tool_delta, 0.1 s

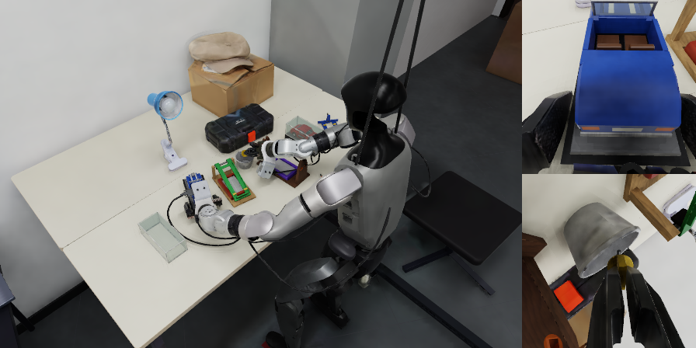R -47 899 1006, -73 53 44, -68 -60 -42, 5. L -196 948 831, -30 45 84, 94 0 33, 82. Camera 961, 0 71 71, 100 0 0

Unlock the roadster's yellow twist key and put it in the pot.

R500500500500500500495 L500500500500500500500
